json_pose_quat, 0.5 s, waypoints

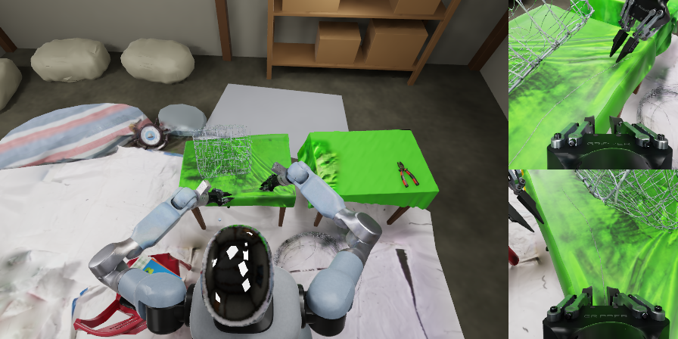R 607 -37 44, 22 55 -81, 93 -36 1, 20. L 545 111 55, 41 -58 -71, -82 -57 0, 23. Camera -96 -44 1261, 56 3 -83, 2 -100 -3
{"right": {"position": [0.607, -0.037, 0.044], "rotation": [0.173, -0.782, -0.539, -0.259], "gripper": 0.020}, "left": {"position": [0.545, 0.111, 0.055], "rotation": [0.177, 0.819, -0.427, 0.340], "gripper": 0.023}}

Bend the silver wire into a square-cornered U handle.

{"right": {"position": [0.620, -0.025, 0.004], "rotation": [0.177, -0.776, -0.552, -0.247]}, "left": {"position": [0.545, 0.110, 0.055], "rotation": [0.178, 0.819, -0.426, 0.340], "gripper": 0.022}}
